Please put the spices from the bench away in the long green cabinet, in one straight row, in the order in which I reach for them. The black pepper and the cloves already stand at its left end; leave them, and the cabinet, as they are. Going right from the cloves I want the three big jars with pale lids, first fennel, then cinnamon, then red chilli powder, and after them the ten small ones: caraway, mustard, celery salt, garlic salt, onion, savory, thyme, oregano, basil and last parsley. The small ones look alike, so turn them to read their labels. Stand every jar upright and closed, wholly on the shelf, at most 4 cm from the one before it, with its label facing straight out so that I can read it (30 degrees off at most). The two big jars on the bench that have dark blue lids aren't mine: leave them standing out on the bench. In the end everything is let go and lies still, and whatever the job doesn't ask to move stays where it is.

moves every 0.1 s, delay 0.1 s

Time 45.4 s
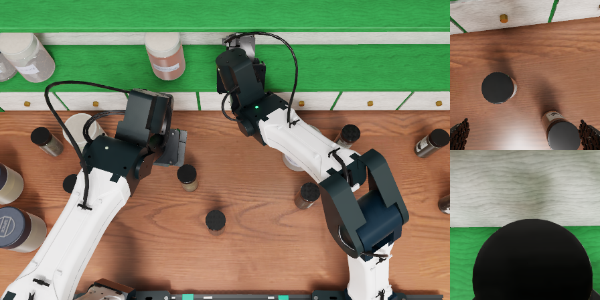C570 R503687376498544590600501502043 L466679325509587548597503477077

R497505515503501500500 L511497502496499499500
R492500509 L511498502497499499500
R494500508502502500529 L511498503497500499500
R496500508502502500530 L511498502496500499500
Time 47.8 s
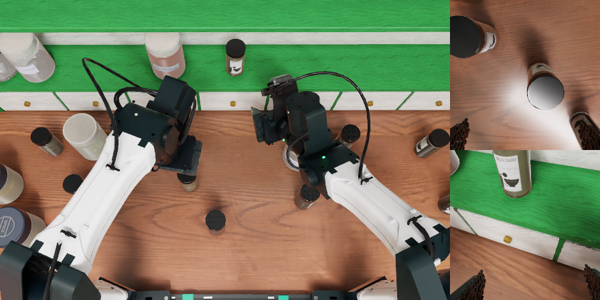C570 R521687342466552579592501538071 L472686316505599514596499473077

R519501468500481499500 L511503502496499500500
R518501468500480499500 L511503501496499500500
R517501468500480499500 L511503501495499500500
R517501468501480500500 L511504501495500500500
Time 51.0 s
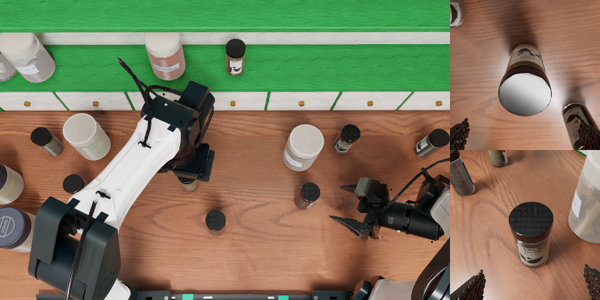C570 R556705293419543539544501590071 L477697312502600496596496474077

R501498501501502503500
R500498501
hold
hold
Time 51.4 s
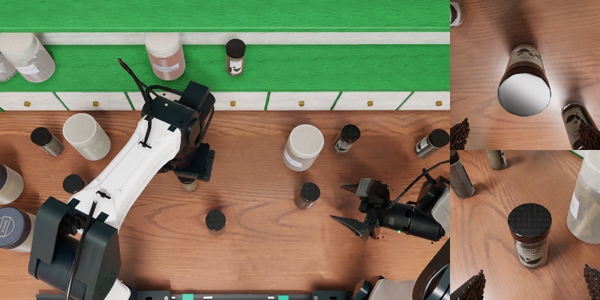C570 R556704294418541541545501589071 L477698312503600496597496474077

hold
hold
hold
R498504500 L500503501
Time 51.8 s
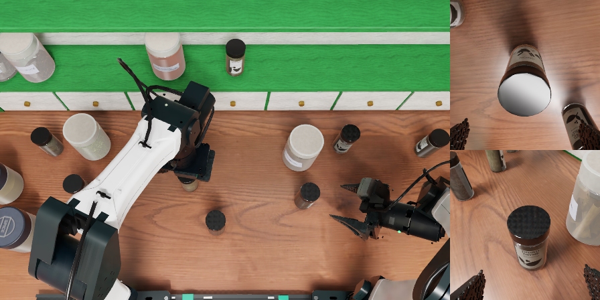C570 R556704294418540541546501589071 L477698312502600496597497474077

R495507501500502500500 L500505502
R490513503500503500500 L500512503
R485516503497505501500 L500517503
R481514503495505502500 L499522502
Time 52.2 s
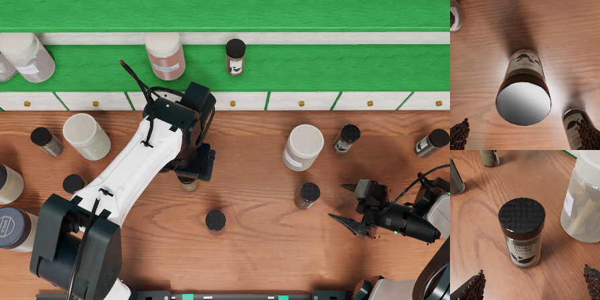C570 R556709296421541546548494588071 L478701314503600497596497474077

R480513503493506504500 L498524500
R479511504492506506500 L498522499
R478511504491505506500 L498519498
R478508503490504506500 L498510499
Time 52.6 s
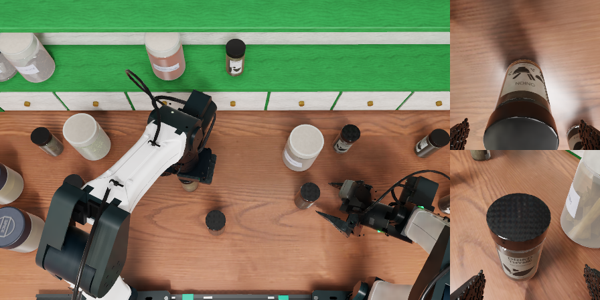C570 R550714299423540549550492586071 L478709314502600496596497474077

R481507503489504505500 L498504499
R485507502490503504500
R489507501491503502500
R491508501492503501500
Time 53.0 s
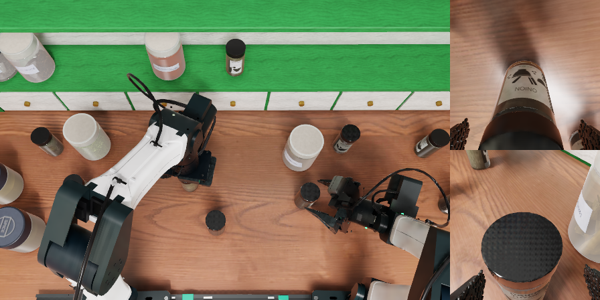C570 R545715300421538549552497586071 L478710313502600496597497474077

R491508501494502500500
R492509502495502500500
R491509501495502500500
R491509501495502499500
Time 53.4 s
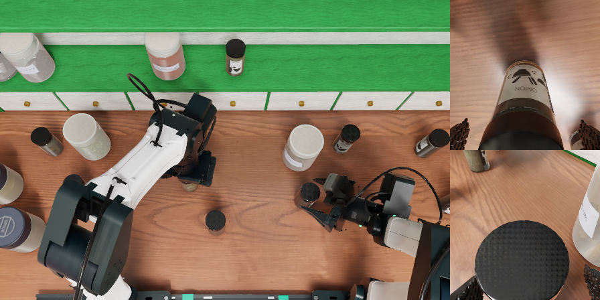C570 R543716302421537549552498585071 L478710313502600496597497474077

R494508500495502499500
R497506500495502499500
R498505500496502499500
R498504500498501498500
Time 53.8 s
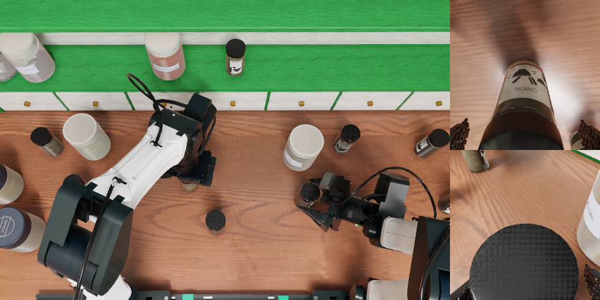C570 R542717302421538549553501585071 L478710313502600496597497474077

R498504500
R498504500
R499503500
hold
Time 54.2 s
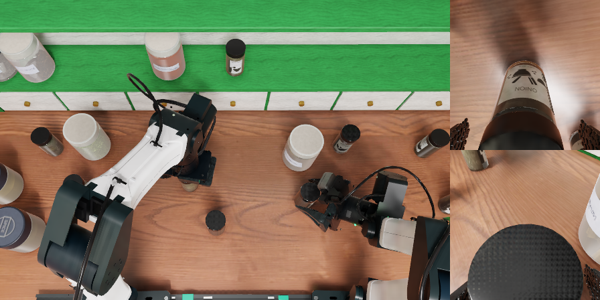C570 R541718302422540548553502585071 L478710313502600496596497474077

hold
hold
hold
hold
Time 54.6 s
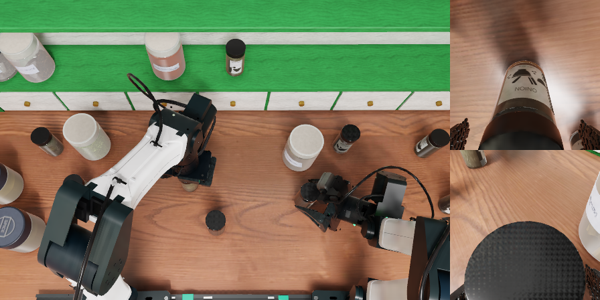C570 R541718302423541548554502584071 L478710313502600496596497474077

R500499500500500500460 L500499500500500499460
R500499500500500500460 L500499500500500500460
R500499500500500500481 L501499500500500500477
R500499500500500500490 L501499500500500499488
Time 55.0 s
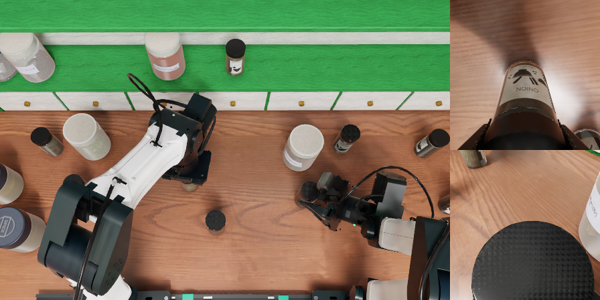C570 R541718302423541548554502584042 L478710313502600496596497473044

R500499500500500500490 L500499500500500499489
R500499500500500500490 L500500500500500500489
R501491503 L502495502
R502483506 L503490505
R508470514503502500490 L503485506
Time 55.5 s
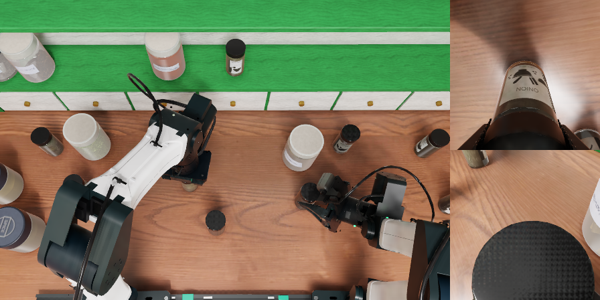C570 R541717299422543546554507584042 L477710313502600495596497473044

R514458523507505499490 L504481508
R518453526508507499490 L504480508
R524456529507511499490 L503484508502515498490
R528460532506514499490 L503487508502529498490
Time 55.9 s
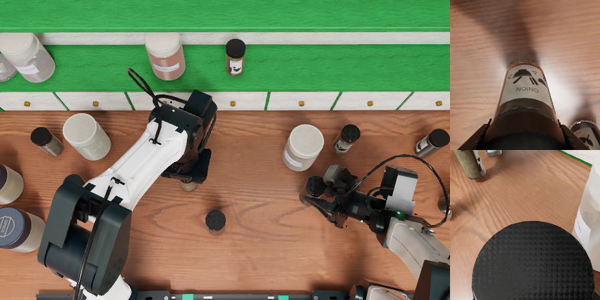C570 R544706303425542551558505581042 L478707313501600494596497471044

R531461533504517499490 L504489507502541498490
R524470525503513499490 L504490507502534498490
R525471526502514500490 L504490507502537498490
R528470528501515500490 L504490507502542498490
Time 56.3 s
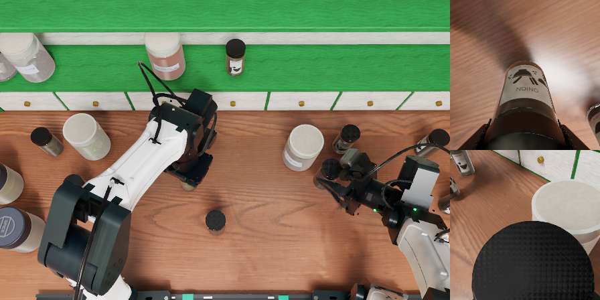C570 R550699310433542561568503573042 L478707312500600492580495440044

R533464533502518500490 L504490507502548498490
R532463535503518499490 L504490507502559497490
R531465534503517499490 L503490507502568497490
R530468534503517499490 L504489508502554498490
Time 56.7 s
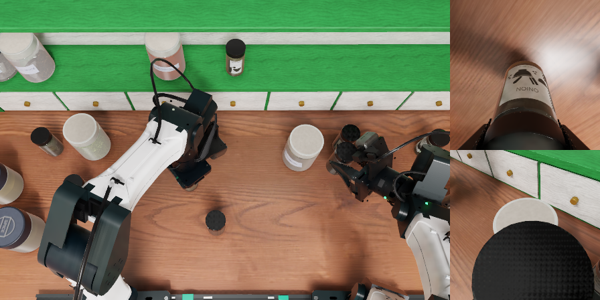C570 R558691318443542571579504561042 L478707310498600492540493408044

R530469535503517499490 L505489508503535498490
R529473536502517500490 L508487510503522498490
R529477537501518500490 L511486513503516498490
R528479537501518500490 L514485516503515498490
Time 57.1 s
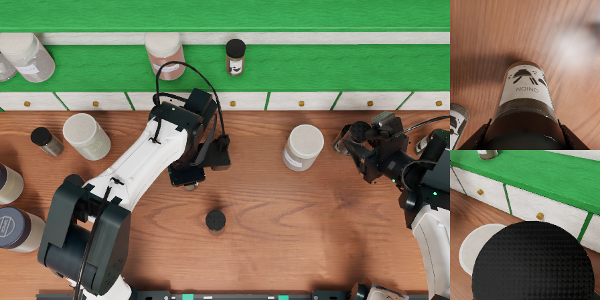C570 R564685327454541579587502549042 L478705311497600493510493401044

R527480537501517500490 L516487516502516499490
R527480538501517499490 L516491515501517500490
R526480539502516499490 L515493516500517500490
R527480539503516499490 L515494516500517499490
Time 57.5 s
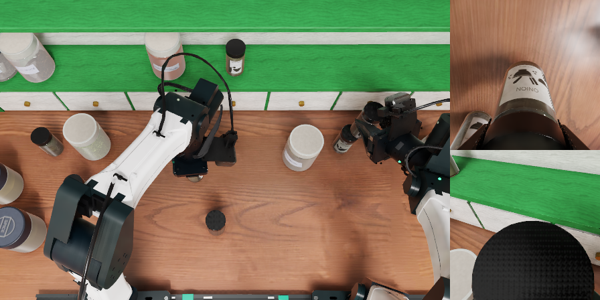C570 R571682336467543584594503535042 L482702314496600494496494400044

R528480539503516499490 L515496517501518499490
R527481539502516499490 L515500515501517499504
R527481540503516499490 L515504514500517499500
R526482541503516498490 L511511509500513500490
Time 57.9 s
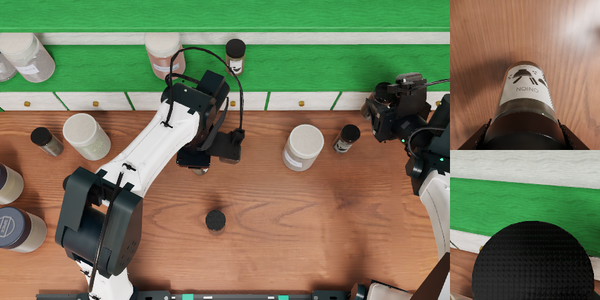C570 R578679346479543588598503521042 L484703318496600494480494402044

R526484540503517498490 L508516505500509499490
R525487541503516498490 L506516502501506499504
R524489542503515498490 L503519497499504500500
R520495542503512499490 L500515496497502501490
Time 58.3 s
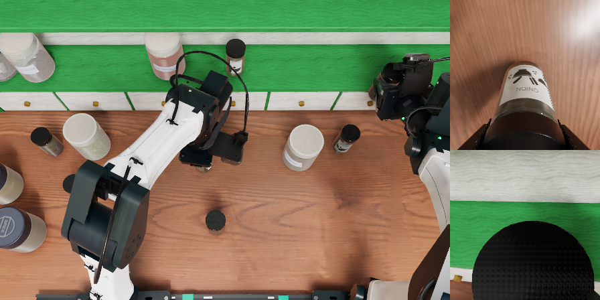C570 R583679357492544589600503508042 L485707320496600497474496404044

R515500541504509499490 L499510498498502501490
R510502541504506499490 L500506499498501500529
R507502541503504499490 L500505499498501500529
R506499541504503498505 L500505499498501500517
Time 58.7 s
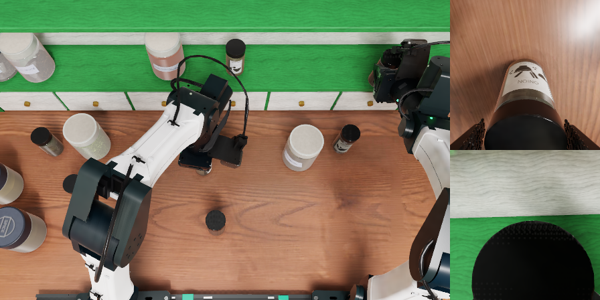C570 R585684368496545589600504503043 L485708319496600496472495404072

R506497541505503498500 L501505499
R505500532505503498500 L501499499
R505504524504503498500 L501494499
R505504514503502499500 L502479500499499500500
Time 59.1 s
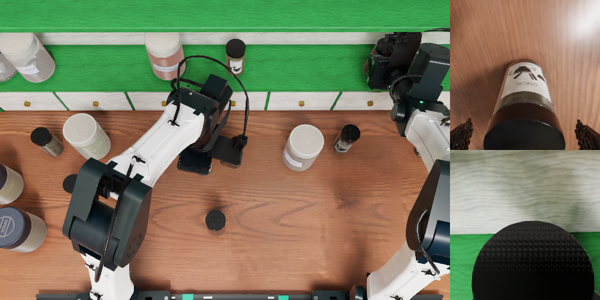C570 R584688376496544590600503503043 L484709319495600495472494404072

R506501510503502499500 L503464502
R505499508503502499500 L505467507503498498500
R505499507502502499530 L508468503504492497500
R505500506502502499530 L508467494504486498500
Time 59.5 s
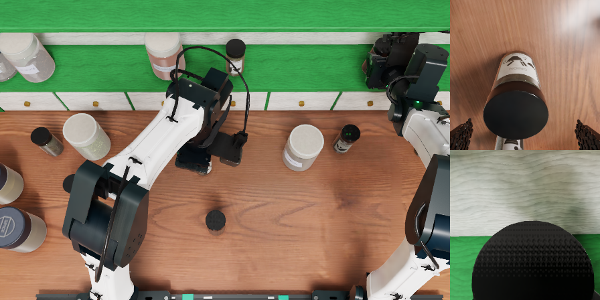C570 R585688377497542591600503503055 L484702318493599491473490404072

R505500505501502499516 L510466489505481498500
R505501505 L513466487506478497500
R505501501 L512471485506477497500
R505501496 L510477483504476498500
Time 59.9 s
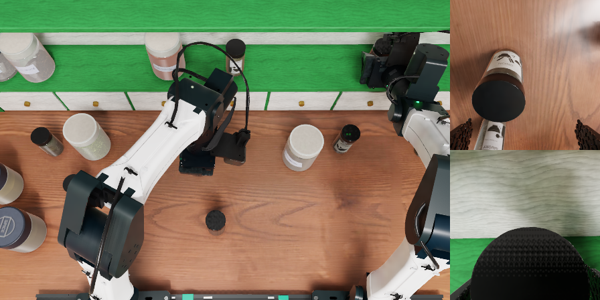C570 R585688378497542591600502502071 L486696314495600493489492401072

R504498485 L508483479503475498500
R504498474 L506487475501475499500
R505492466501504499500 L505489474501475499500
R507480466503507498500 L506489475501475499500
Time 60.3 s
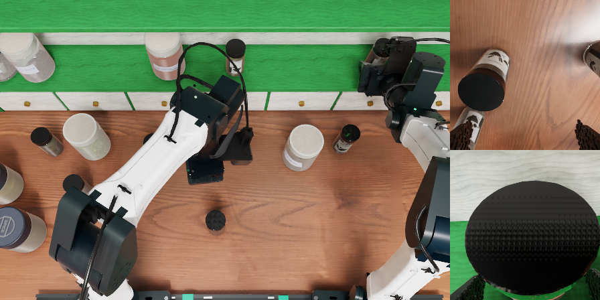C570 R584692371497545589600503502071 L489693308496600494511494401072

R512480469502514498500 L505489474501475499500
R515486471500521499500 L505490474501475499500
R516494473498525500500 L505491474501475499500
R515499474497527500500 L505491474501474499500
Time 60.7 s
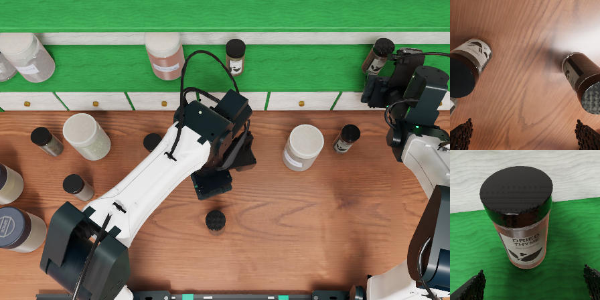C570 R586688362512545588599502486071 L491692302497600494531495405072

R515499476498528500500 L505492474501474499500
R517499477499529500500 L505492474501474499500
R518498477499530500500 L504493474501474499500
R519499476500530500500 L504494474501474499500
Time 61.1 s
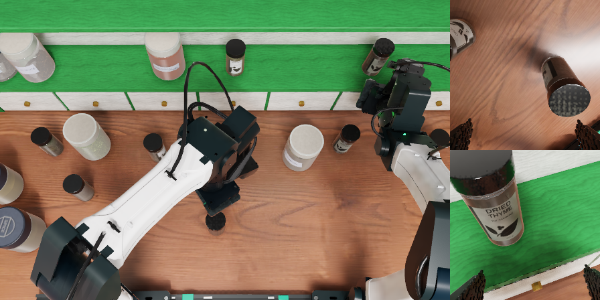C570 R588691356532550580593501462071 L493691295498600494551496414072

R519498476501530499500 L504497475501474499500
R519497475502530499500 L505499475501474499500
R518497475502531499500 L504505477500476499500
R518496476503531499500 L505510480501478498500
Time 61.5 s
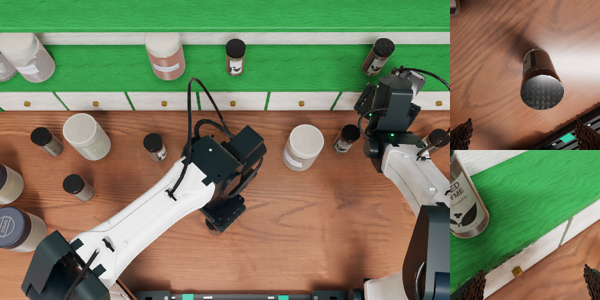C570 R591694350552553567579498439071 L493692288498600494568497427072

R518495478505531498500 L503515487501483498500
R518492481506531497500 L502516491501488499500
R518493483507530497500 L501509495501493499500
R518494484508530496500 L502502496500496499500
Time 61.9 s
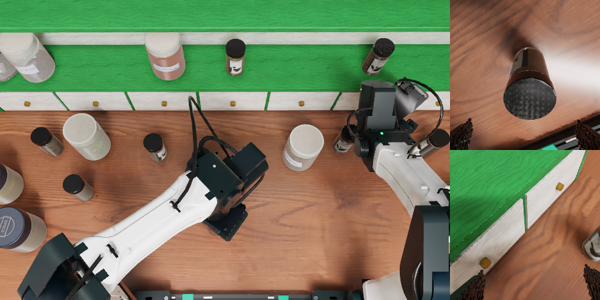C570 R594696342569554549560496420071 L494698286499600494577497436072

R518495484508530496500 L502498497500497498500
R517495485508530495500 L503497498501498498500
R517495486510530494500 L502497498
R517496487511529493500 L502497498
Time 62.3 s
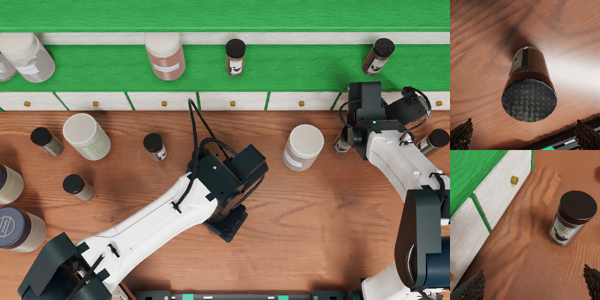C570 R598699335581553526535492407071 L494699286499600494578497437072

R518498489511526493500 L502497498
R519499493511523493500 L502497499
R518498496510519494500 L501498499
R514496499509513494500
